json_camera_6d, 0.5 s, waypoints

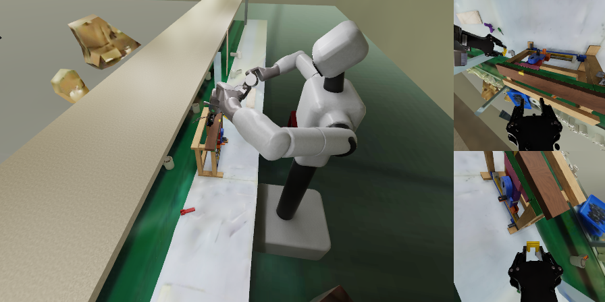R 2 -222 1295, -55 75 36, -77 -63 13, 34. L -87 -158 1031, -26 20 95, -12 96 -24, 41. Camera 906, 0 -70 -71
{"right": {"position": [0.002, -0.222, 1.295], "rotation": [-0.324, 0.210, -0.922, -0.769, -0.626, 0.127], "gripper": 0.034}, "left": {"position": [-0.087, -0.158, 1.031], "rotation": [0.958, 0.177, 0.225, -0.123, 0.964, -0.235], "gripper": 0.041}}

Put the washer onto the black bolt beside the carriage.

{"right": {"position": [0.013, -0.176, 1.231], "rotation": [-0.321, -0.223, -0.921, -0.436, -0.828, 0.352], "gripper": 0.000}, "left": {"position": [-0.086, -0.158, 1.031], "rotation": [0.958, 0.177, 0.224, -0.123, 0.964, -0.237], "gripper": 0.041}}
